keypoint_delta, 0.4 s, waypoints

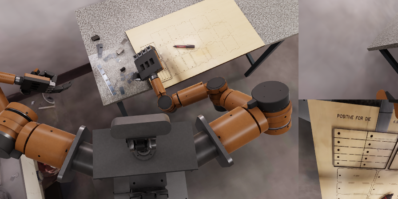R -31 1207 605, 19 96 22, -19 26 -95, 43, tips -95 -77 146, -99 -119 151, -75 -136 150, -37 -90 44, -19 -109 35. L -588 1170 548, -10 35 93, 100 1 10, 151, tips -94 46 167, -183 208 115, -159 231 111, -37 91 43, -19 109 34. Camera 1264, -1 95 31, 100 1 0

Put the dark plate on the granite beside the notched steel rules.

R485503492459506499502499506t500500500m500500500r500500500l500500500 Lt500500500i500500500m500500500r500500499
